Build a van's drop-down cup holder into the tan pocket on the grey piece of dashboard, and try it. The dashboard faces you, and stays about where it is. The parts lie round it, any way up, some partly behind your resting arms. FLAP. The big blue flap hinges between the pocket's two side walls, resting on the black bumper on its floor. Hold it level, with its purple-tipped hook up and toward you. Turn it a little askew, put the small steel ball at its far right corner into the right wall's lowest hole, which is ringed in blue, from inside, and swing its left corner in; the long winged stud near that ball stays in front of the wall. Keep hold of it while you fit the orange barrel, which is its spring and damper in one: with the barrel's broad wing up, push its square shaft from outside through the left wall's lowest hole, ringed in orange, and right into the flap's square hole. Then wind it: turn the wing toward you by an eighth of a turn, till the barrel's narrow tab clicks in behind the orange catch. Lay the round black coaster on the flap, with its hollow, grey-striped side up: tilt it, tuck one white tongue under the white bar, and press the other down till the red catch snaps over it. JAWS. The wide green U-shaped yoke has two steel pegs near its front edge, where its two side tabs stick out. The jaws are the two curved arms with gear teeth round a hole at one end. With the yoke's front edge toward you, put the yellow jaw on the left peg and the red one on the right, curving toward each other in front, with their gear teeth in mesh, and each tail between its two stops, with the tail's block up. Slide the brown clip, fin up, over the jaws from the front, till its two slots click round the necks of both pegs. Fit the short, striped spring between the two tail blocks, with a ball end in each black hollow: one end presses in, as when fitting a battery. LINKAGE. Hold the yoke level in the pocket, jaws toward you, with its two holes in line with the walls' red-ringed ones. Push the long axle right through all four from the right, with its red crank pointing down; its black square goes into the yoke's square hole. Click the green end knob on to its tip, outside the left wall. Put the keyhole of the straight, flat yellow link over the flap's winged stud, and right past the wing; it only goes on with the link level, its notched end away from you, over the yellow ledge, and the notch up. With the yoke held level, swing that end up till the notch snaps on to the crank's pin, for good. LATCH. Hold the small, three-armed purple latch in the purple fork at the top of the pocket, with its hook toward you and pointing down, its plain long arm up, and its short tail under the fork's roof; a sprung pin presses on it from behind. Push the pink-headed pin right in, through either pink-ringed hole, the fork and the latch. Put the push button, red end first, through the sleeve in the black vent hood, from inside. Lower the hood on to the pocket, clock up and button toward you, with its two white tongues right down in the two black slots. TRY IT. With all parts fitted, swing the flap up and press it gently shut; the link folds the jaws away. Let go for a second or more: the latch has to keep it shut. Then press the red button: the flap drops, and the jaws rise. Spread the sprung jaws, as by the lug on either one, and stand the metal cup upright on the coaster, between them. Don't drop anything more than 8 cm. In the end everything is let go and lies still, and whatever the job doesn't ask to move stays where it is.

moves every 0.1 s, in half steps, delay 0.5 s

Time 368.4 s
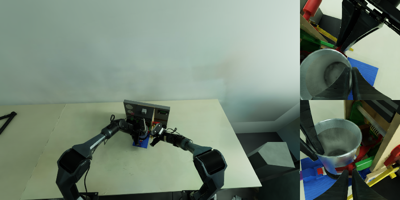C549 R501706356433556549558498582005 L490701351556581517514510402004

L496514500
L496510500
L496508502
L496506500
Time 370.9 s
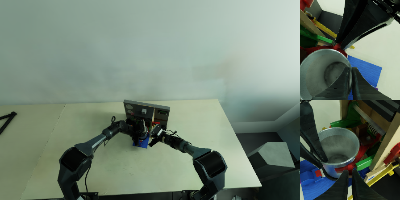C549 R500706356439556556566496575005 L490705351556581517515510402004

R494500497
R494500497
R494500497
R494500499
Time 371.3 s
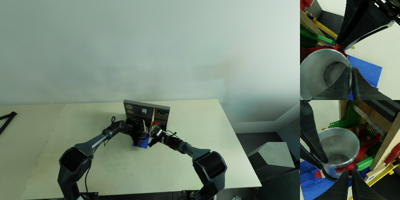C549 R500706356439556556566496575005 L490705351556581517515511402004

R496500498
R496500498
R496500498
R496500498
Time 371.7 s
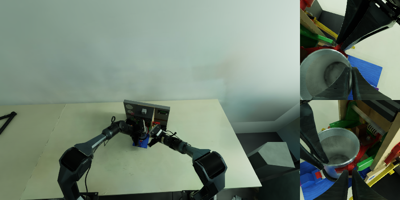C549 R500706356440556557567497574005 L490705351556581517515511402004

R496500498
R496500498
R496500498
R496500498
hold
R498500498500498500514
R498500498500500500512
R498500500500498500507
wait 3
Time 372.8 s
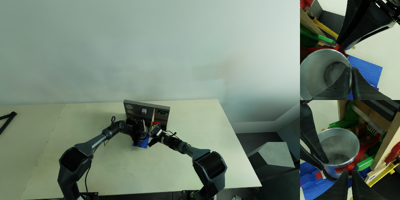C549 R500706356440556557568498574008 L490705351556581517515511402004

hold
hold
R509484491 L498502500500500500516
R522470482 L498500500500500500516
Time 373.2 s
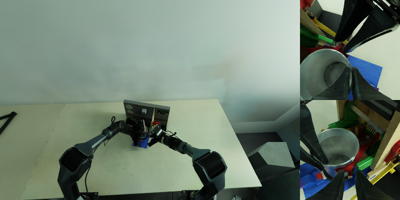C549 R500706356440556556568499573016 L490705351556581517515511402004

R537452468 L500500500500500500511
R552446458 L502490504
R552456460498504498500 L502490504
R547464465498506496500 L494472501
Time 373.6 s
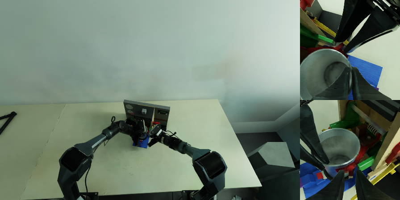C549 R499706356439556556567498574016 L490706351556581517515511402008

R545468469496506496500 L483454496
R534482480496506496500 L475436495
R525496489498506496500 L471428493
R516504494 L476430497
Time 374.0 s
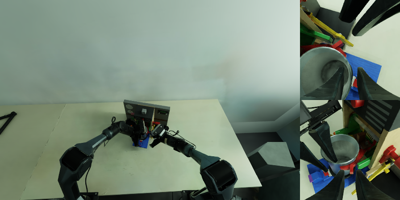C549 R504696350437554556565498576016 L489707351555582516515509402019

R514504499 L480436500
R512504499 L486446501
R512504499 L488452501
R510504499 L490456503
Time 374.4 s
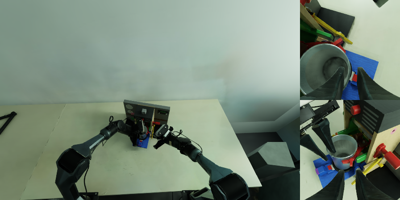C549 R508691347438555556566498575016 L487703349555582516515509401019

R506502501 L492458505506500495500
L492460505506500495500
L492460505506498497500
L494460503506498497500
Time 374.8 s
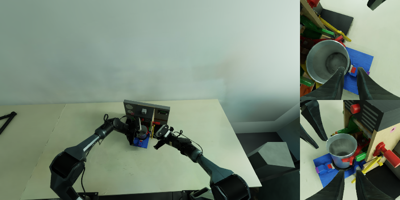C549 R509691347438555556566498575016 L483696348554583515514508401019

L496464504506498497500
L498468504506500495500
L499474506504500496500
L499476506506500495500
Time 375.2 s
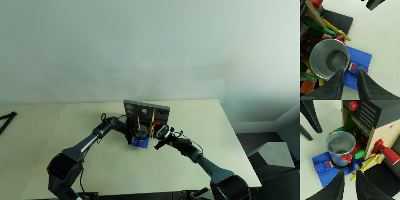C549 R509692346440556557567498574016 L481693347555583515514508401019

L503474506506500495500
L503476506506500495500
L503480506
L502486504
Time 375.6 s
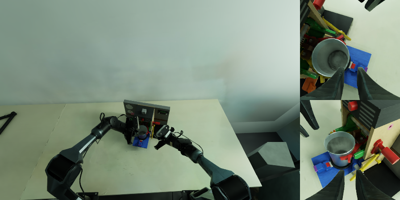C549 R510692346440556557567498574016 L481692347554583515514508401019

L502492502
hold
hold
hold
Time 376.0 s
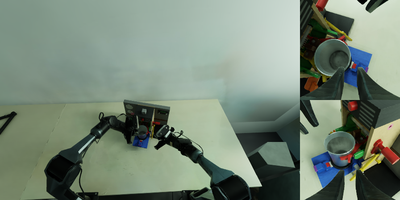C549 R510692347440556557567498574016 L480689348555582516515510402019

hold
hold
hold
hold
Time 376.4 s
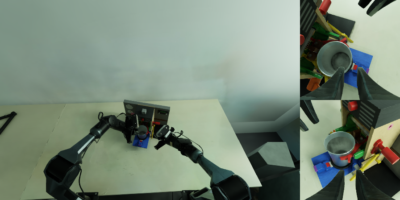C549 R510692347440556557567498574016 L481689348556581517515510402019

hold
hold
hold
hold
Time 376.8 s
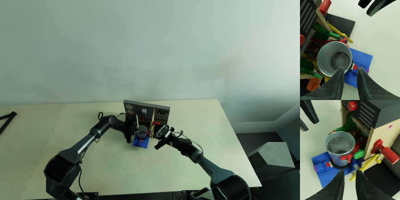C549 R510692347440556557567498574016 L481688348556581517515510402019

hold
hold
hold
hold
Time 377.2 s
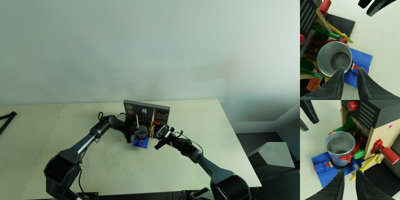C549 R510692347440556557567498574016 L481688348556581517515510402019

done
